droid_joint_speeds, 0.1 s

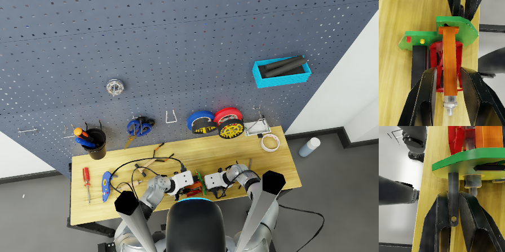R joints -56 -35 76 51 22 -23 53, 243 -86 46, -15 58 -80, 97 23 -2, 10. L joints -30 25 -32 2 9 35 -54, 246 1 83, 12 -65 -75, -97 -22 3, 23. Camera 6 17 1128, 43 -3 -90, -4 -100 1

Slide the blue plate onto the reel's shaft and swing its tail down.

[-0.01, 0.09, -0.01, 0.22, 0.00, -0.12, 0.05, 1.00, -0.01, -0.03, -0.03, -0.02, 0.02, 0.05, 0.02, 0.70]
